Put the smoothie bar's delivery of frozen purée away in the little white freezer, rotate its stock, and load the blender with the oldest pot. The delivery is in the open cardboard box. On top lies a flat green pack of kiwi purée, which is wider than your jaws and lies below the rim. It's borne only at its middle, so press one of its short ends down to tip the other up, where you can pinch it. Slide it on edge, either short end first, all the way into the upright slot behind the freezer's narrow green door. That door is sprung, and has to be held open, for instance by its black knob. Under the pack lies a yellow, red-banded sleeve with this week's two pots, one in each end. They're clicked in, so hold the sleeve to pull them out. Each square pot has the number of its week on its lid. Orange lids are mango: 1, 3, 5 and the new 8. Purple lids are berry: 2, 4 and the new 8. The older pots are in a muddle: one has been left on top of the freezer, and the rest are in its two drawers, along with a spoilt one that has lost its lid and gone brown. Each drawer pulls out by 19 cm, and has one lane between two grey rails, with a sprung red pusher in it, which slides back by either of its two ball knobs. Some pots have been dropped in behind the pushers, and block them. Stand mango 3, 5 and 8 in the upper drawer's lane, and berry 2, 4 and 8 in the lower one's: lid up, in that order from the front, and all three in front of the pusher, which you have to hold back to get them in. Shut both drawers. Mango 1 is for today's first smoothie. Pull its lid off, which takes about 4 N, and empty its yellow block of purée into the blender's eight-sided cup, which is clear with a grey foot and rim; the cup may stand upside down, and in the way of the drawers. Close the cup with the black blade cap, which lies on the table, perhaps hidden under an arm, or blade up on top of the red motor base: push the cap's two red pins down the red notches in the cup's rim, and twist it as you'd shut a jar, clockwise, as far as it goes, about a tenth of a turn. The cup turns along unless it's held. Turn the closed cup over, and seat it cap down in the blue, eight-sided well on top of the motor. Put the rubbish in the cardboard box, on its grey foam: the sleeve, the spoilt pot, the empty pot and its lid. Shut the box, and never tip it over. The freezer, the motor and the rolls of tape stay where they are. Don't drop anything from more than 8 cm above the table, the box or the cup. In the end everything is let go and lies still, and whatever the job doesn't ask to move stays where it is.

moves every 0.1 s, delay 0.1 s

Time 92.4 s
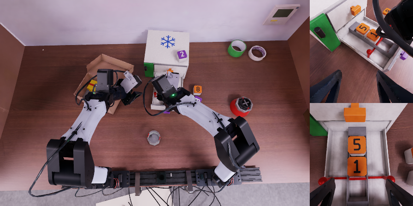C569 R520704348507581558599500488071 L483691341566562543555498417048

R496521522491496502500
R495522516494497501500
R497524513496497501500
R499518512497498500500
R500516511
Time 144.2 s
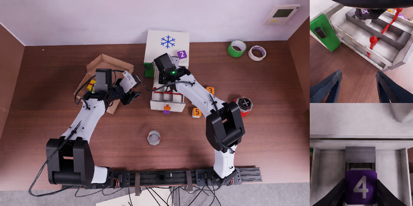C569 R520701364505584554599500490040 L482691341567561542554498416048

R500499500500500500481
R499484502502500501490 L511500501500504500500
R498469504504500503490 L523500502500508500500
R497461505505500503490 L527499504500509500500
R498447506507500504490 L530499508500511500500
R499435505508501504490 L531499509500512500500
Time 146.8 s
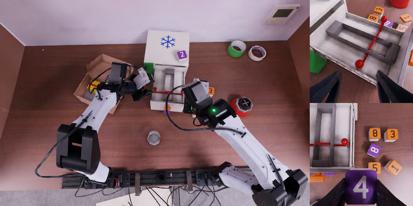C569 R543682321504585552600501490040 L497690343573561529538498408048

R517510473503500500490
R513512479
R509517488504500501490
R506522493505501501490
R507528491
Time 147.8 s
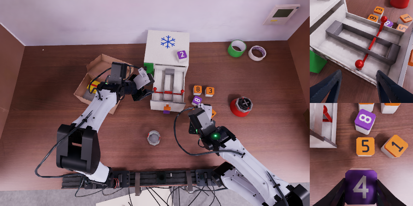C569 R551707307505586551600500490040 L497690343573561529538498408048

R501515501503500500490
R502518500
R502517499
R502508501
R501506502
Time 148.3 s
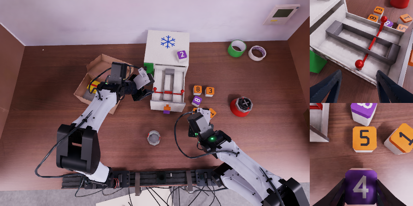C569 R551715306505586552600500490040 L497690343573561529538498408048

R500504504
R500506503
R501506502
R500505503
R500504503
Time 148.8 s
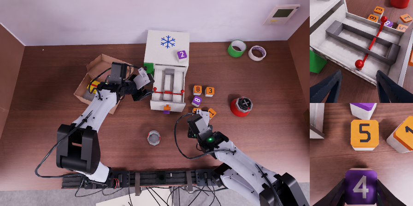C569 R551719306505585552600500490040 L497690343573561529538498408048

R500504503
R500501503
hold
hold
hold
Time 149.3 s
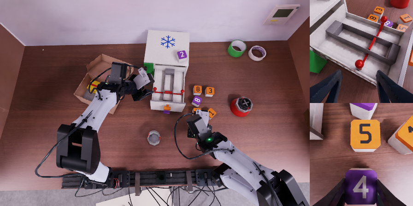C569 R551720306505585553599501490040 L497690343573561529538498408048

hold
hold
hold
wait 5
R501501499500500500521
R501501499500500500521
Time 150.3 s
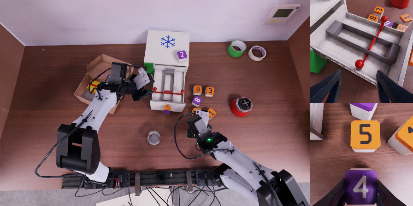C569 R551720307505584554600500490042 L497690343573561529538498408048

R500500500500500500515
R498496503
R498496504
R498495504
R495481508504500503500 L505507502500500500493
R493467512506500504500 L510512504500500500493
R491462515507500505500 L511514504
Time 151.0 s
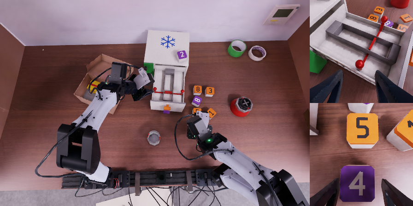C569 R552721305506585552599499490059 L497691343574561529538499408043

R499461522507500505500 L513519503499500500495
R512465524503500502500 L514522504499499500495
R517476532 L511520500
R515484539501497501500 L505517495496499501500
R511494538499495500500 L500512494496499501500
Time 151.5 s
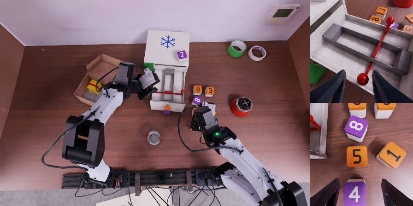C569 R556710314506583556599502486059 L503695346574560530537501407037

R504498539498494500500 L499510495497499501500
R498497544500495500500 L500510495
R496497546501496501500 L500510495
R497498547501497501500 L500510494
R497498547 L500507496
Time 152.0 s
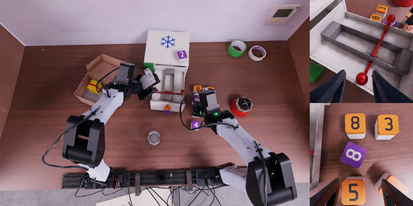C569 R558711330506584554599500489059 L503697346573561530538499407037

R497498545 L500504498
R498496533
R499496529501498501500
R500495527
R500496527
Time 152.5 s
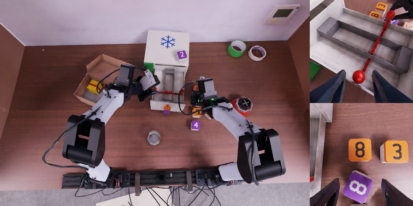C569 R557713343505584553600500490059 L502698345573562529538498408037

R500497522
R500497519
R500497517
R501497516
R501496516
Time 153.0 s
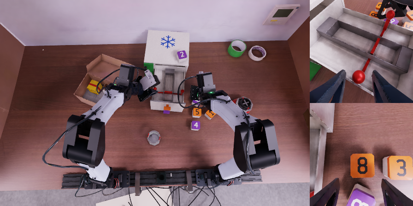C569 R557713349505585553600500491059 L502698345573562529538498408037

R501496516
R501496515
R501497511
R502497508
R501497507
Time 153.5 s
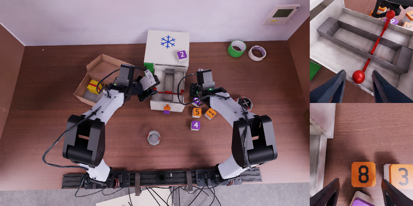C569 R557714353505584554600500491059 L502698345573562529538498408037

R501496507
R501496507
R501496507
R501497505
R501499502
hold
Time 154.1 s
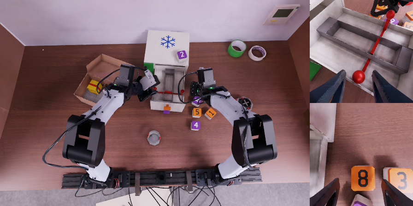C569 R557713354504584555600501491059 L502698345573562529538498408037

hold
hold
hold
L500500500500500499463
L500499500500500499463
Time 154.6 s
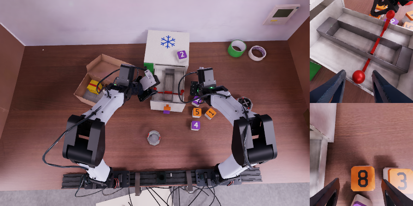C569 R557713354504584554600501491059 L502698345573562529538498408026

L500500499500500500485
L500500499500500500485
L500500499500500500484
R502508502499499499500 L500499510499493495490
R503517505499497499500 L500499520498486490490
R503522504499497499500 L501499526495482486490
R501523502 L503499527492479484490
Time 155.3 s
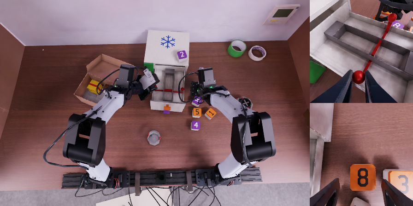C569 R558716356504584554600500492059 L503698349574556536544500410017

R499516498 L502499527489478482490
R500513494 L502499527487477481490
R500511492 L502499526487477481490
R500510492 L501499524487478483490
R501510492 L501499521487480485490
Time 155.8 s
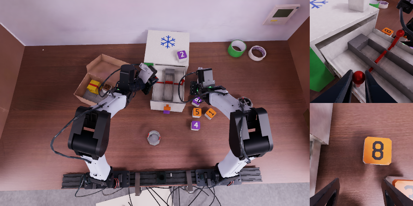C569 R558718358503584555600500494059 L504698361574542552561489422017

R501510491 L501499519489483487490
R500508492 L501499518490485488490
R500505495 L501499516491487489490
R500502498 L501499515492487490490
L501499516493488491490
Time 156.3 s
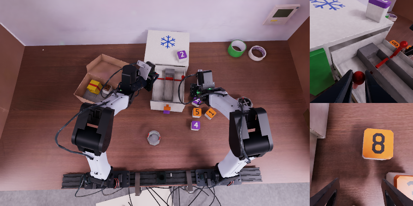C569 R558720356503585553600500494059 L504697366571537560569477432017

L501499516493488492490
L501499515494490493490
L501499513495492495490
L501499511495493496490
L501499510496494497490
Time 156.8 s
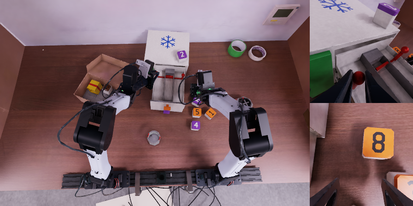C569 R558721356503585553600500494059 L505697368569535564572471438017

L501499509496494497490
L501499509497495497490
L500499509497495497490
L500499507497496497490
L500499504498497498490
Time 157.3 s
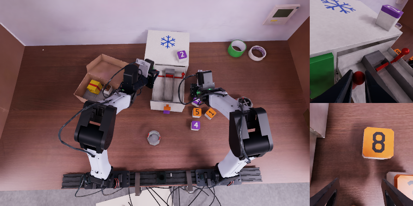C569 R558721355503585553600500494059 L505697370568535565574469440017

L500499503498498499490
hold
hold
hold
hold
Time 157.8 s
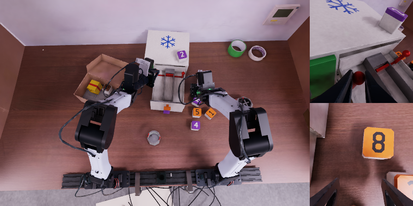C569 R558721355503585553600500494059 L505697371566535566575466443017

hold
R500488506502500500500
R501477511504500501500
R502469518505500501500
R503460526508501501500
R509466533507503501500
R514479532504505500500
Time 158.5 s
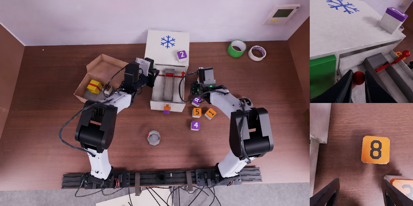C569 R559717358503584554600500494059 L505697371566535566575466443017

R512489524502505500500
R511502518499504500507
R509506515498504500507
R510504518499504500500
R508501516500503500500
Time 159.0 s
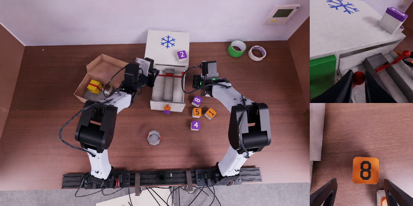C569 R563716365506584554599500490066 L505697371566535566575466443017

R505500513
R503500511
R502501511
R503502512
R503502513
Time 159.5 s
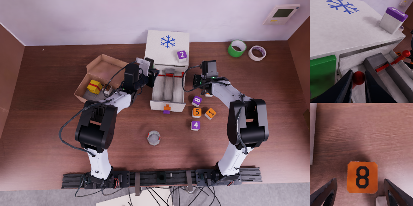C569 R564720367506585552599500488066 L505697371566535566575466443017

R503501512
R502498510
R502495510
R502494510
R502494510
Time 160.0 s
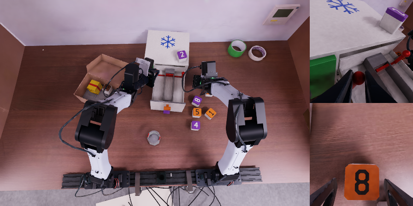C569 R565722367506585552599500488066 L505697371566535566575466443017

R502494510
R501494508
R501496505
R500498503
hold
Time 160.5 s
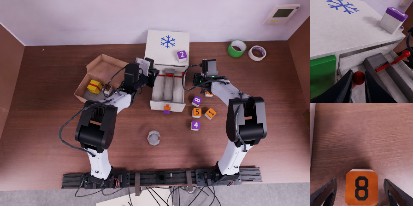C569 R565720370507584554599500488066 L505697371566535566575466443017

hold
hold
hold
R501500499500501500460
R501500499500501500460
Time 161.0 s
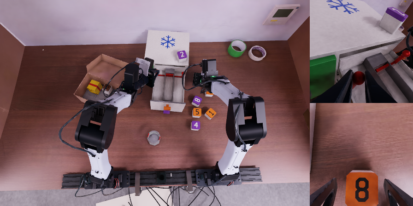C569 R565720370506584554599500488056 L505697371566535566575466443017

R501500499500501500475
R500500499500501500481
R500500499500500500481
R501500499500500500481
R499482500501500500490
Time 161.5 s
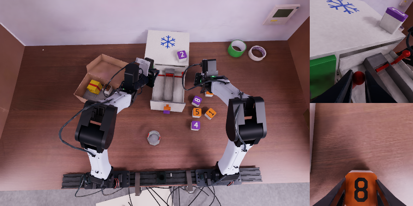C569 R565720370507584554599501487040 L505697371566535566575466443017

R497464501503499500490
R489450491503499500490
R481436482506499500490
R474427477508499501490
R467429471508498501490
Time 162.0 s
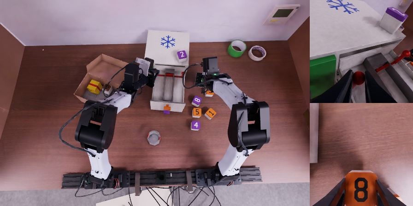C569 R563711365507586550599499487040 L505697371566535566575466443017

R467440467505499501490
R468448466503500500490
R465457476503500500490
R461459488505500501490
R469465497506501502490
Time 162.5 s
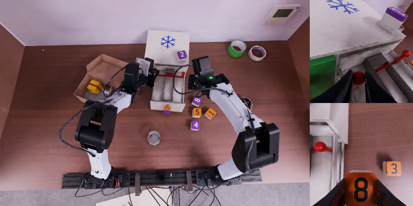C569 R549694352506586550600499490040 L505697371566535566575466443017

R469473502505501501490
R466481506504501501490
R462488509
R459498509
R459501509
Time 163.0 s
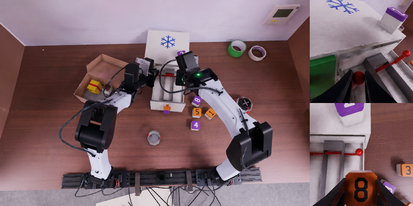C569 R535686355504584554600501491040 L505697371566535566575466443017

R465499508500501499490
R468501506
R472502505
R479502503
R486507501
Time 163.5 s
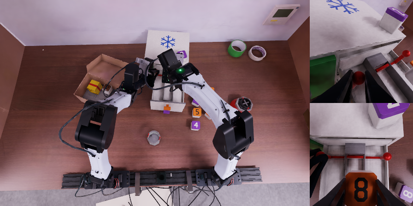C569 R522689358504585553600501491040 L505697371566535566575466443017

R493509501
R494511502
R494512500
R498513497
R500513496
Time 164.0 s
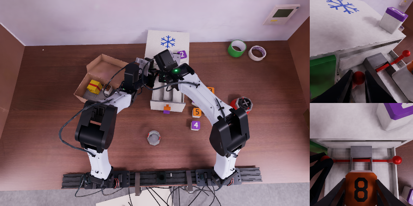C569 R519691361504584555599502490040 L505697371566535566575466443017

R500512495
R500512496
R501514496
R501517496
R501519495498499498490
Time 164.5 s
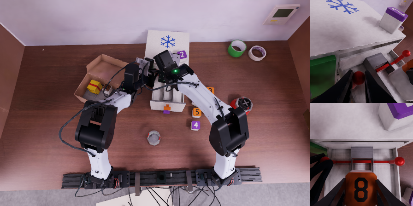C569 R519692361504583555599503490040 L505697371566535566575466443017

R502518495498499497490
R502515494498499497490
R502511495498499497490
R502509495498499498490
R501509495498499498490
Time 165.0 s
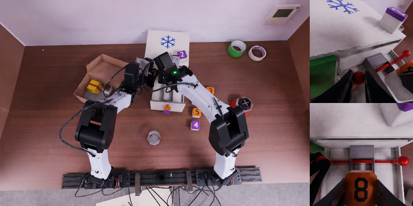C569 R519695361504583555599502490040 L505697371566535566575466443017

R501509495498499498490
R501507496
R500505497
R500502499
hold
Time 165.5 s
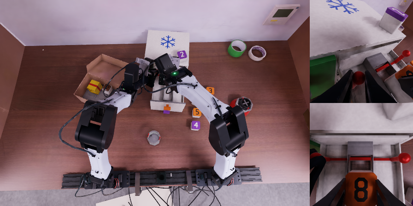C569 R520697360505584553599501490040 L505697371566535566575466443017

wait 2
R498503500
R496506499
R495508499
R495509498
R496506498
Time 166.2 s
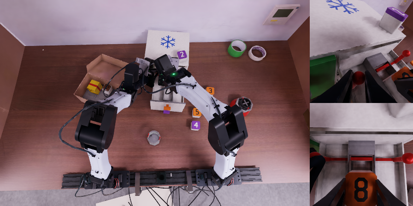C569 R519698360505584554600500490040 L505697371566535566575466443017

R496503498
R496501498
R496501499
R496500499
R497500499
R497500499
R497500499
R497500499
R497500499
R497500499
R497500499
R497500499
R497500499
R497500499
R497500499
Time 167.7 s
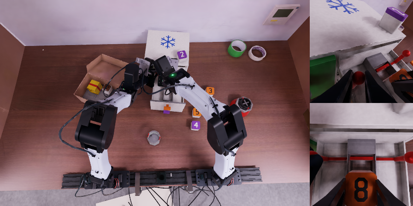C569 R519700360506584554599500490040 L505697371566535566575467443017

R498500500
R498500500
R498500500
R498500499
R498500500
hold
R498500500
R498500500
R498500499
hold
R502498501
R507497502501500501490
R506497502
R506497502
R506495502501500501521
R506495502501500501521
R507495501501501500515
R512495501501502497500
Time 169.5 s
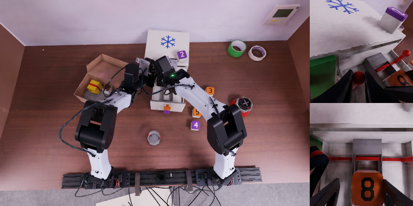C569 R517700360502584554600504491059 L505697371566535566575467443017

R513494502502502497500
R513493502502502497500
R506475501504501498500
R499455501507501501500
R502446493507500502500
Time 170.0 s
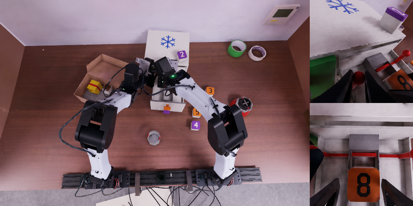C569 R519700358504585552600501491059 L505697371566535566575467443017

R506442488506501503500
R516455480504500502500
R521470479503501502500
R528486475500501500500
R531498472497500499500
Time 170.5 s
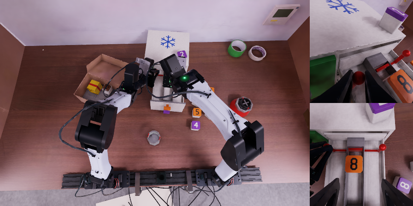C569 R524683351502582557600504491059 L505697371566535566575467443017

R533502471495500498500
R531502471495499499500
R529501471496499500500
R529502471497498500500
R529503471496498500500
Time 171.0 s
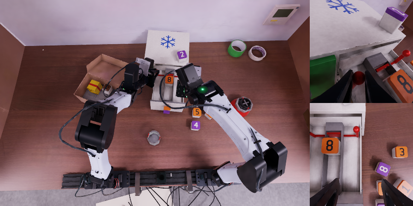C569 R538682338504584553599502489059 L505697371566535566575467443017

R529507471496498500500
R528511471496498500500
R521512476496498500500
R516521481496498500500
R515531483496498500500
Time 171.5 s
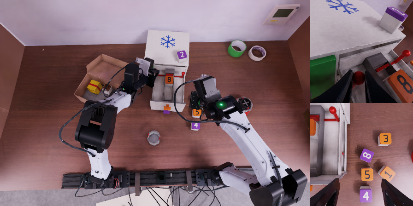C569 R550684326505586551599501489059 L505697371566535566575467443017

R510528488496498500500
R505530493497498500500
R500533500
R501539498
R501529497496499500500
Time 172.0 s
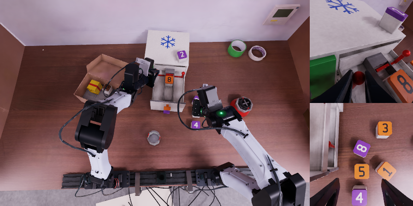C569 R554696323505586551600500490059 L505697371566535566575467443017

R501525498496499500500
R499525501497499500500
R499528499496499500500
R500527498495499500500
R499523499496500500500
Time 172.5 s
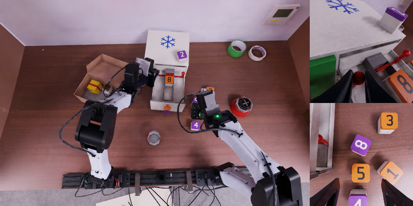C569 R554704322504586550600500491059 L505697371566535566575467443017

R499520499496500500500
R500519499496500500500
R499518499497500500500
R499518499497500500500
R500518498496500500500
